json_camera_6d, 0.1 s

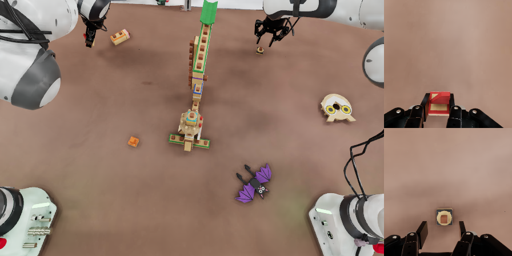R 328 -389 948, -4 37 93, 96 27 -7, 52. L -449 -380 914, -52 32 79, -5 -94 35, 31. Camera 790, 3 -37 -93
{"right": {"position": [0.328, -0.389, 0.948], "rotation": [0.275, -0.891, 0.362, 0.961, 0.269, -0.066], "gripper": 0.052}, "left": {"position": [-0.449, -0.380, 0.914], "rotation": [-0.855, -0.142, -0.500, -0.046, -0.937, 0.346], "gripper": 0.031}}

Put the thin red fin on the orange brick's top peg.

{"right": {"position": [0.328, -0.389, 0.948], "rotation": [0.274, -0.891, 0.361, 0.961, 0.269, -0.067], "gripper": 0.053}, "left": {"position": [-0.497, -0.391, 0.934], "rotation": [-0.698, -0.249, -0.672, -0.018, -0.931, 0.364], "gripper": 0.000}}
